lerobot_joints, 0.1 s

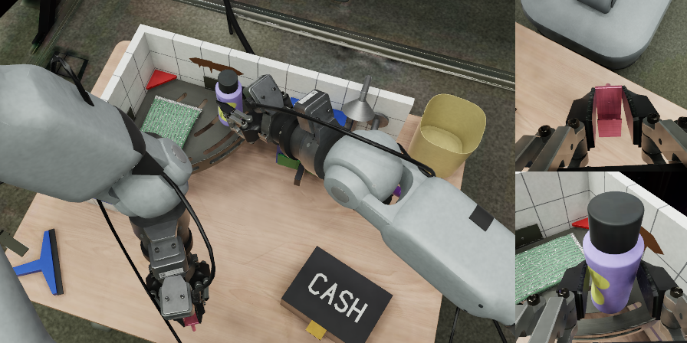R joints -9 77 -40 89 56 -35 8, 534 279 240, 44 76 -48, 87 -50 2, 41. L joints -70 -52 146 -122 -15 -23 31, 196 226 130, -33 -21 -92, -54 84 0, 22. Camera 83 78 994, 41 14 -90, 32 -95 0
{"right_j1.pos": -8.8, "right_j2.pos": 77.3, "right_j3.pos": -40.4, "right_j4.pos": 88.6, "right_j5.pos": 56.0, "right_j6.pos": -34.6, "right_j7.pos": 7.8, "right_grip.pos": 41, "left_j1.pos": -69.9, "left_j2.pos": -52.0, "left_j3.pos": 145.7, "left_j4.pos": -122.4, "left_j5.pos": -15.5, "left_j6.pos": -23.1, "left_j7.pos": 30.7, "left_grip.pos": 21}

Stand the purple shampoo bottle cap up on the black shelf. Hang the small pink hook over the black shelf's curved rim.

{"right_j1.pos": -10.3, "right_j2.pos": 77.8, "right_j3.pos": -42.6, "right_j4.pos": 85.2, "right_j5.pos": 54.0, "right_j6.pos": -30.7, "right_j7.pos": 6.3, "right_grip.pos": 0, "left_j1.pos": -69.9, "left_j2.pos": -52.0, "left_j3.pos": 145.7, "left_j4.pos": -122.4, "left_j5.pos": -15.5, "left_j6.pos": -23.1, "left_j7.pos": 30.7, "left_grip.pos": 0}
